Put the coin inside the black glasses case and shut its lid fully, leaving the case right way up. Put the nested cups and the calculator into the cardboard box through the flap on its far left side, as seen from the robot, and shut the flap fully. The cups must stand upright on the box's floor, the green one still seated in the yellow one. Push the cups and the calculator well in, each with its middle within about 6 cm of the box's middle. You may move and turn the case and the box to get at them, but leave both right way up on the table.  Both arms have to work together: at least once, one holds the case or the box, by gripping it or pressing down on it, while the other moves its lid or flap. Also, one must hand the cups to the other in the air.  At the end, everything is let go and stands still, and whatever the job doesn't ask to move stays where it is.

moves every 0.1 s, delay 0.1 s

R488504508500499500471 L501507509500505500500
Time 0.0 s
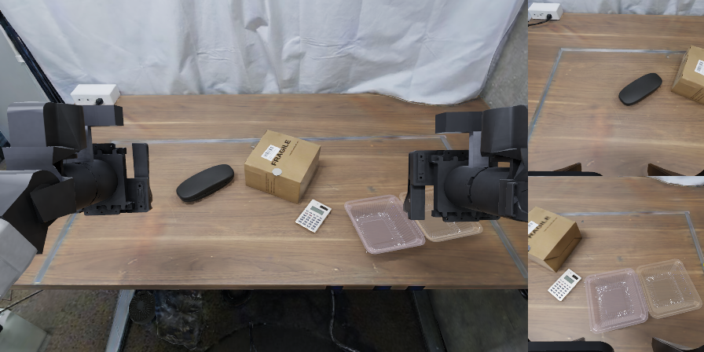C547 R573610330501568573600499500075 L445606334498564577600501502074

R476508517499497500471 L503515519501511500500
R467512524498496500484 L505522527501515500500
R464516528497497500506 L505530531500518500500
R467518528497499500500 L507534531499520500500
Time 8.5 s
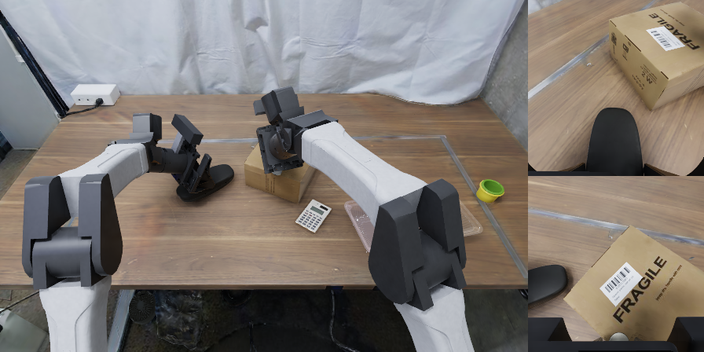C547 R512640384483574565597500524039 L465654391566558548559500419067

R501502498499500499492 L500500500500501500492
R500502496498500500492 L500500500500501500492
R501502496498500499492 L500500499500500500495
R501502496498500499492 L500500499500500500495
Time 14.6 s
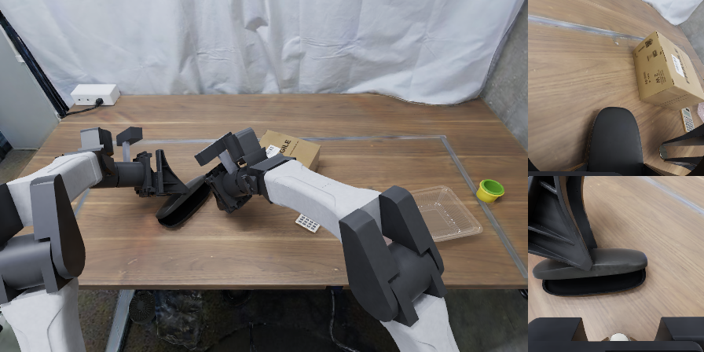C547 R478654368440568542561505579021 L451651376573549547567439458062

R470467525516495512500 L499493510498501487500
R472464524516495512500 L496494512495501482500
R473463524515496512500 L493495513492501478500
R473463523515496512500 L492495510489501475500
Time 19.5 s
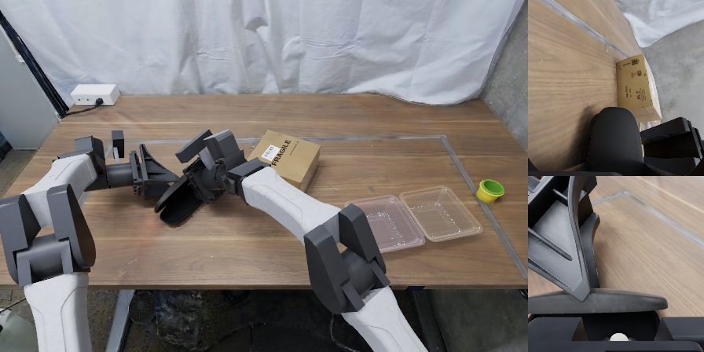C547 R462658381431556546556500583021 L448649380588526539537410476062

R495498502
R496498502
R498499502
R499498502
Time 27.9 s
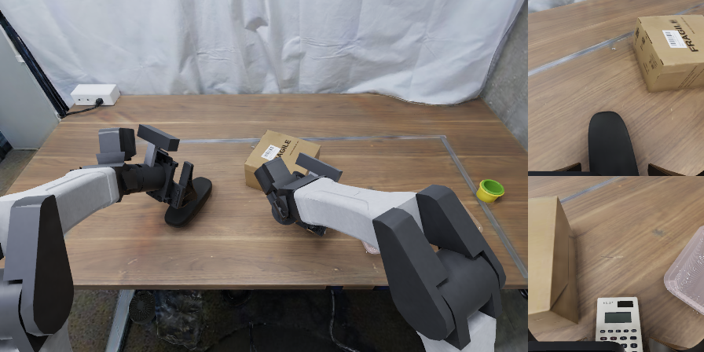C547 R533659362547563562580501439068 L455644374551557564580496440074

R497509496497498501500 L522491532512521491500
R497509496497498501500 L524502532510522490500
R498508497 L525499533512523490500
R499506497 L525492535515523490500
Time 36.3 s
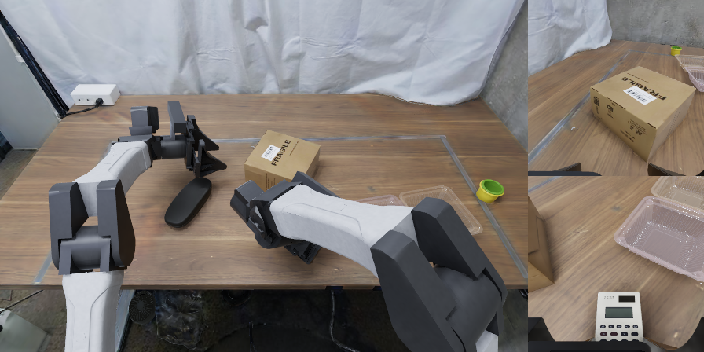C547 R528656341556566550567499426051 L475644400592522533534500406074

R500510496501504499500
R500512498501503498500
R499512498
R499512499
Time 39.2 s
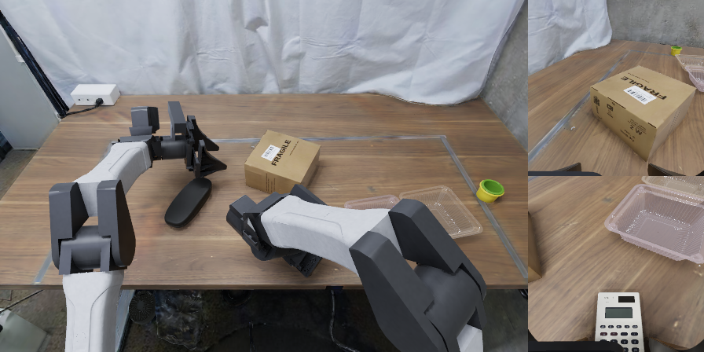C547 R528661339559564549564500423068 L475644400592523533534500406074

hold
hold
R499491500
R499481500
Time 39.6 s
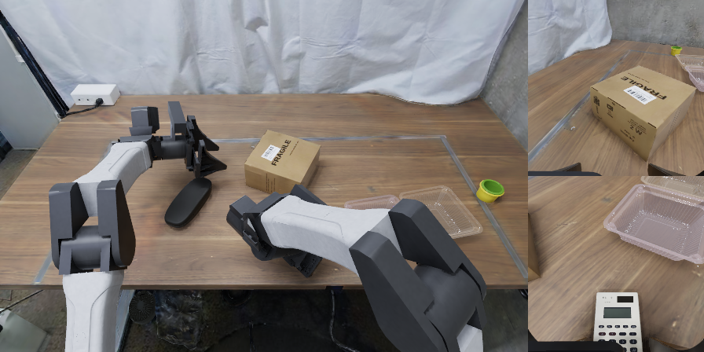C547 R528661339560564548564499423068 L475644400592523533534500406074

R500474506502494501500
R502470510504488501500
R503471515506481501500
R502474520507477501500
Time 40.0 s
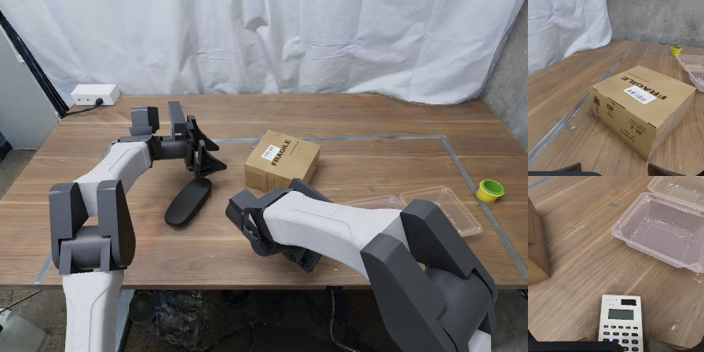C547 R528656340556564552569499427068 L475644400592523533534500406074

R500478526508475501500
R497482529509474501500
R496482529509472501500
R495480529510472501500
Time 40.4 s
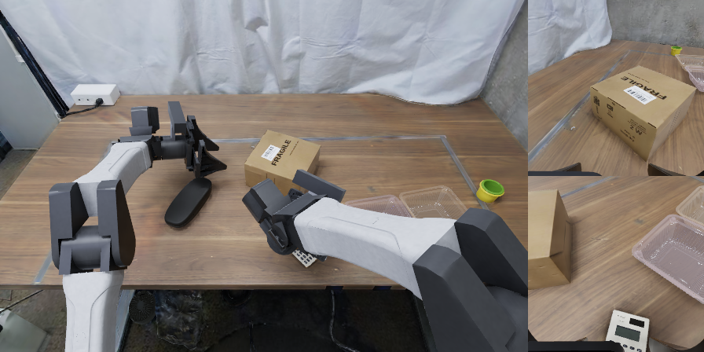C547 R530652345543562566583501444068 L475644400592523533534500406074

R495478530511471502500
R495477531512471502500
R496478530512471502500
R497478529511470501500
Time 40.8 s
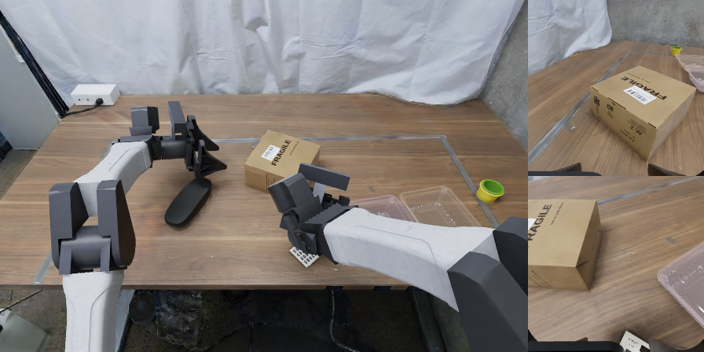C547 R531650353522558579595505470068 L475644400592523533534500406074

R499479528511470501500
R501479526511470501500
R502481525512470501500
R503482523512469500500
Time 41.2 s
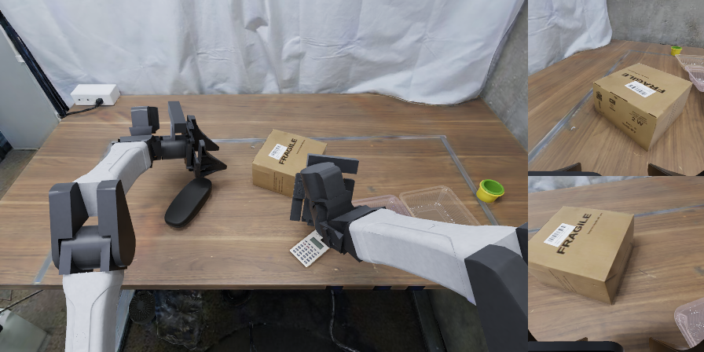C547 R534648360503554584599507492068 L475644400592523533534500406074

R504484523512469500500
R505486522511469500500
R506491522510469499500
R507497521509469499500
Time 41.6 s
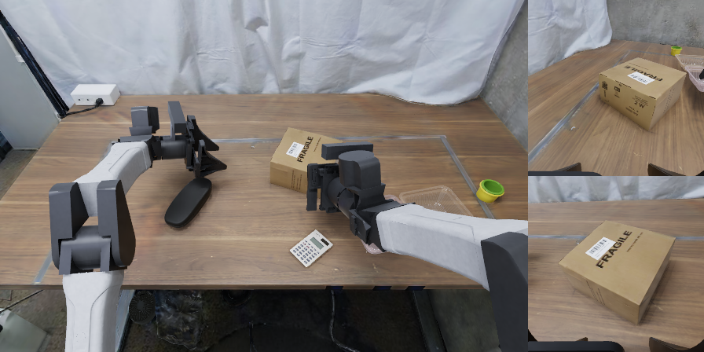C547 R538644368480546586598508518068 L475644400592523533534500406074

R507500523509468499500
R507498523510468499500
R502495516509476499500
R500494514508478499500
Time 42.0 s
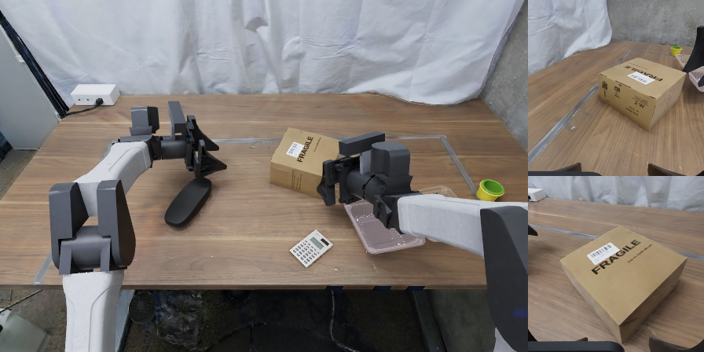C547 R545645376458542581590507543068 L475644400592523533534500406074

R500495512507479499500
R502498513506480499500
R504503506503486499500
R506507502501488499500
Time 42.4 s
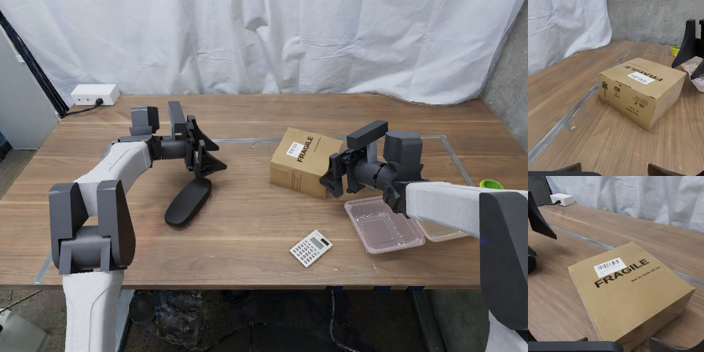C547 R545642382444536575580502559068 L475644400592523533534500406074

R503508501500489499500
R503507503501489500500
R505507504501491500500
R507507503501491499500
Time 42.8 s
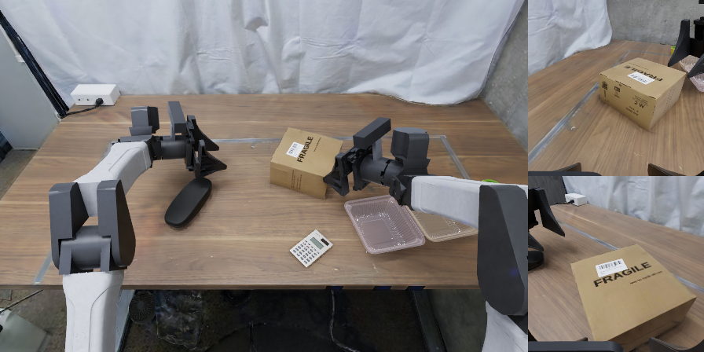C547 R547642383437534569574501567068 L475644400592523533534500406074

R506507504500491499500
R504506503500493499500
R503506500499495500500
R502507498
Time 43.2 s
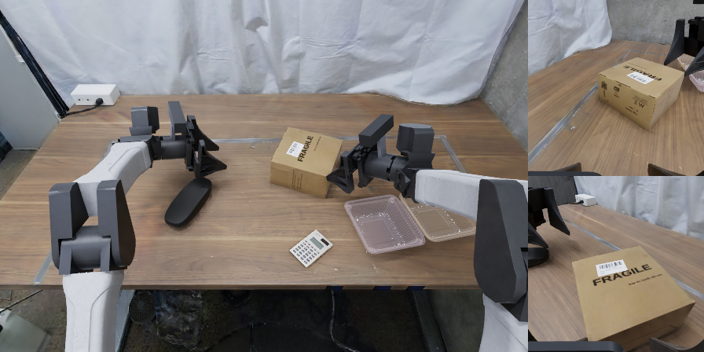C547 R548642385432533565569499573068 L475644400592523533534500406074

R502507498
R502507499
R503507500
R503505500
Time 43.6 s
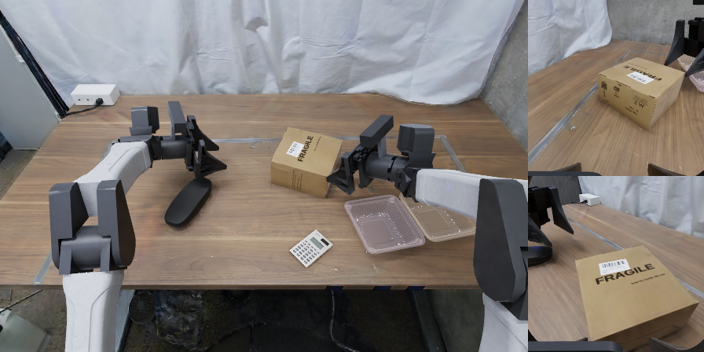C547 R548643385430534563567500574068 L475644400592523533534500406074

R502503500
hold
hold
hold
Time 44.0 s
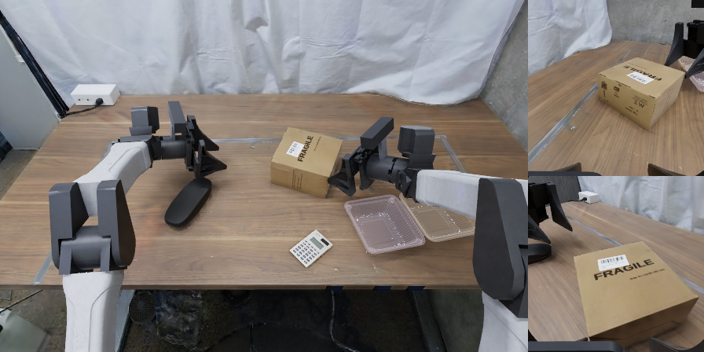C547 R549644384430534563567501574068 L475644400592523533534500406074

R507499498 L511500501
R515499495 L522500502500499500500
R524500498 L532500503500498500500
R529500501 L539500502500497500500
R519499502 L530495502
R514499505501498499500 L524487504503497500500
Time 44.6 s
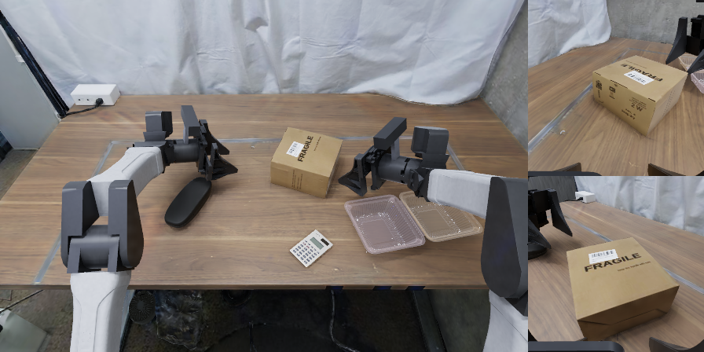C547 R557644385431534564568500573068 L484648400592524532534497406074

R510502506500497499500 L518480507505496500500
R510504506499497500500 L515480507505496500500
R508505503498498500500 L511481505504496500500
R510504501 L508480503504498500500
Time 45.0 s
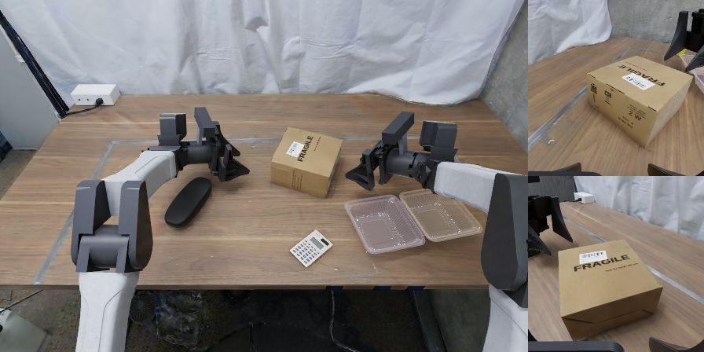C547 R560643388430533564567498574068 L490649401591524534536497407074

R508503501 L507481501504499500500
R507502503499498500500 L504481500504499500500
R506503503 L503481500504499499500
R507504503 L503481500504499499500
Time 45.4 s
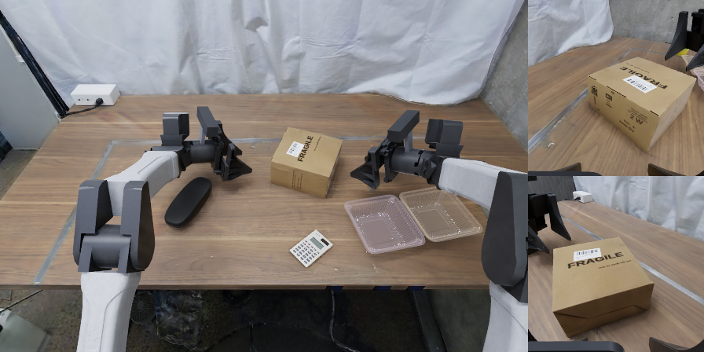C547 R564643389430534563567499575068 L491649401591524535537497407074

R507504502 L503480500504499500500
R506503501 L502479501504500500500
R503503500 L502482501504500500500
R501502499 L502490500
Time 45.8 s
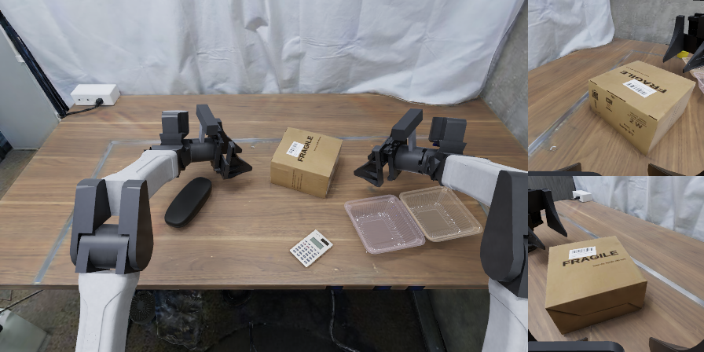C547 R566644390430534563566499575068 L491646401590523536538499407074

R500503499
R499502499 L500507499
R500502499 L500510498
R500502499 L500509498
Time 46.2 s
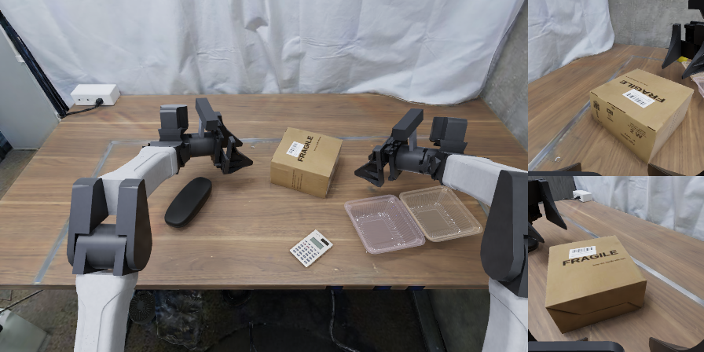C547 R566644390430534562566499575068 L492642402590522537537502407074

R500502499 L500509498
L500508499
L500506499
L500506499
L500506499
L500506499
L500505500
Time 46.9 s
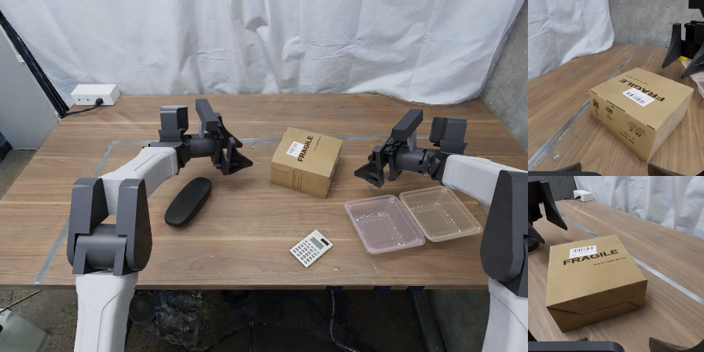C547 R566644390429534562566499575068 L492643401590522537537501407074

L500505500
L500504500
L500504500
L500503501
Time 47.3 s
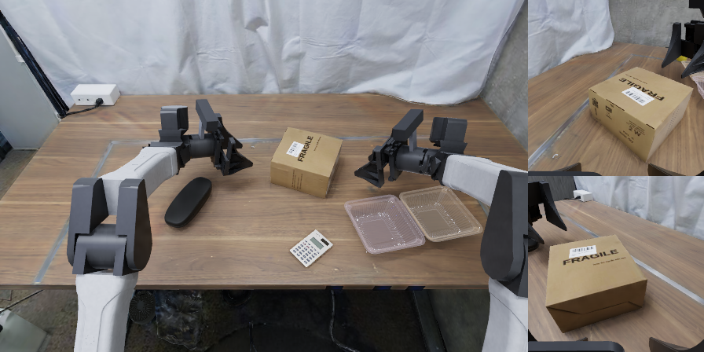C547 R566644390429534562566499575068 L492643401590522537537500407074

L500503501
hold
hold
L500496501
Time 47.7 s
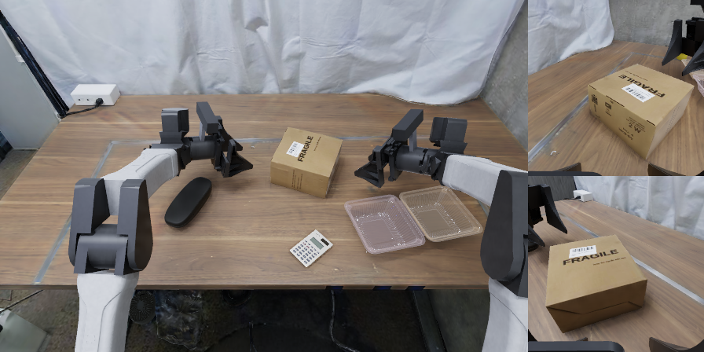C547 R566644390429534562566499575068 L492645401590523536537499407074

L500495501
L500495501
L500496501
L500496501
R496502501500500500495 L503496502501500500495
R493503502500500500495 L507497502501500500495
R489504505500500500490 L513499502501500500490
R487505507500500500490 L516503502500500500490
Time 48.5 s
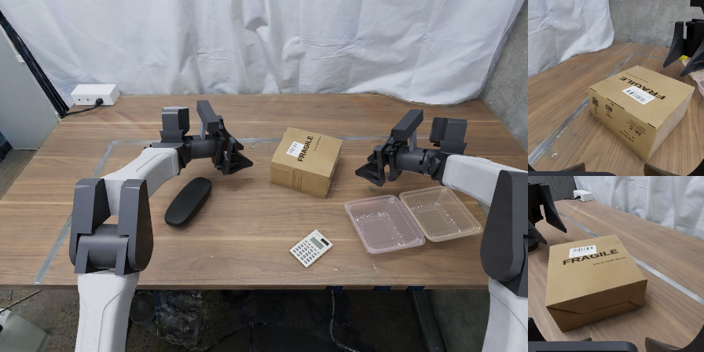C547 R566644390429534562566500575060 L493644401590523536537500407066

R484505510501500500495 L520506503500500500495
R480503513501501500490 L521507505501499500490
R479500517502501499490 L522508505501499500490
R479497520503502499490 L523509506501499499490
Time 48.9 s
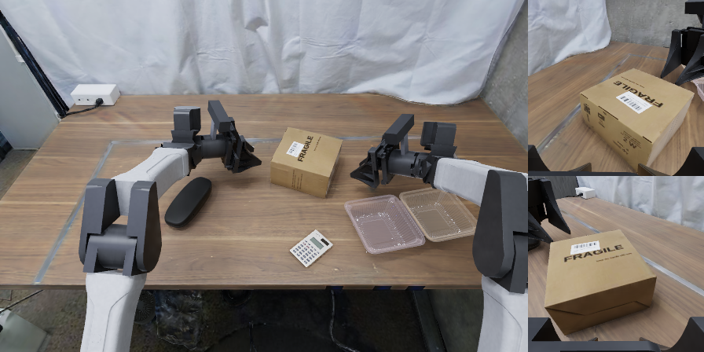C547 R562648391428535560565502576038 L499645401591523535536499407043

R480494522504502499490 L523508507501499499490
R481495521504503499490 L523507507502499499490
R482495520504503499490 L521506505501498500490
R482495518503503499490 L520504504502498500490
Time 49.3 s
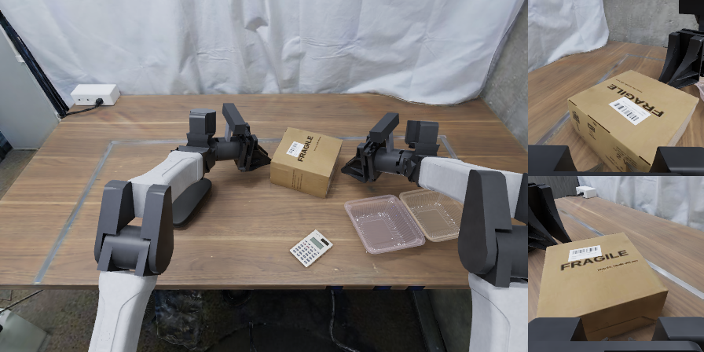C547 R556650395428536560564502577024 L507647402591523535536499407028

R484493517503502500490 L517503501501499500490
R485491516503502500496 L514502500502499499495
R484491510503499501493 L512502492501502499491
R484491505503496501495 L511504485501505499494
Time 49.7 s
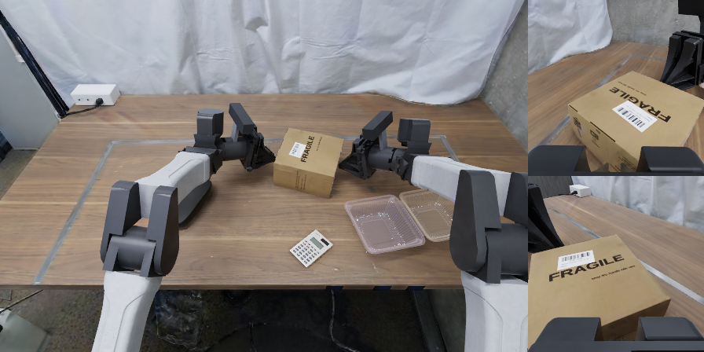C547 R554651398430536562567501575003 L510647403590523538539500408006

R486491503503494501500 L508505474500504499500
R486491501503491501500 L509504462498503499496
R484492499502489501500 L511496457
R483493496501488501505 L514486460502501498500
